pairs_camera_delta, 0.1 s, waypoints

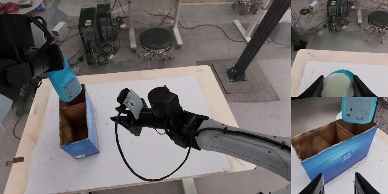R -93 57 545, -90 -4 43, 30 -77 56, 35. L -281 -126 503, -17 -38 91, 98 -16 11, 33. Camera 709, 0 -57 -82

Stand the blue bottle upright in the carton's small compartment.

R: position x=-5 y=-2 z=-5 rotation rx=+0.8 ry=-1.3 rz=-0.6 grip=-1 | L: position x=-6 y=-7 z=-12 rotation rx=+1.9 ry=-0.8 rz=-0.6 grip=-33
